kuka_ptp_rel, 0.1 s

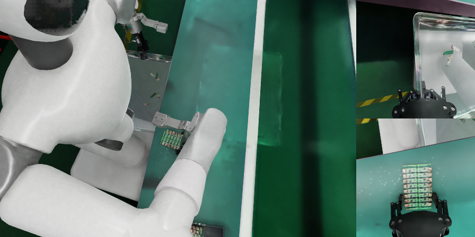R joints 85 4 -120 -85 9 -13 61, 252 42 15, -28 0 -96, 1 100 0, 69. L joints 7 91 107 -97 -99 -41 -17, -49 417 -66, 33 -26 -91, 14 -94 32, 3. Camera 308 -167 842, -11 33 -94, 95 32 0

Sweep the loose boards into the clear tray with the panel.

R: PTP_REL {A1 -0.04, A2 -0.01, A3 0.01, A4 0.09, A5 0.03, A6 -0.08, A7 0.03}
R: GRIP(70.6)
L: PTP_REL {A1 0.27, A2 -0.28, A3 0.27, A4 1.09, A5 -0.64, A6 -0.26, A7 -0.81}
L: GRIP(0.0)
